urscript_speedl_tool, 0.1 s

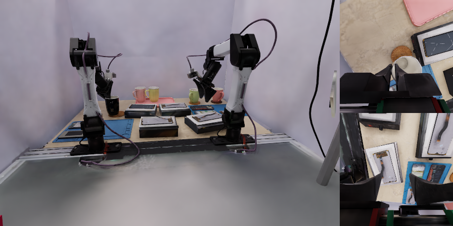R 188 267 927, -49 86 -13, -17 5 98, 85. L -394 307 1052, 22 77 60, 95 -2 -32, 8. Camera 419, 0 36 93, 100 0 0

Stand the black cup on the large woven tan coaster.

speedl(in_tool([0.183, -0.132, 0.168, 0.01, 0.27, -0.07]), a=5) # right
rq_move(1) # right
speedl(in_tool([-0.001, -0.001, -0.008, -0.01, 0.00, -0.03]), a=5) # left
rq_move(255) # left
